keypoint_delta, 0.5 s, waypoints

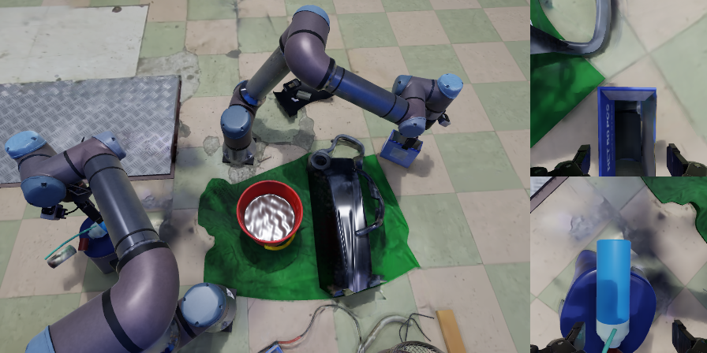R -532 882 316, 9 97 -21, 73 -21 -66, 87. L 580 1013 676, -1 100 -3, 49 3 87, 78. Camera 1136, 0 89 45, 100 0 0

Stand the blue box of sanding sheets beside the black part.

R500500500497501503503499497 L499519499488499484509500518
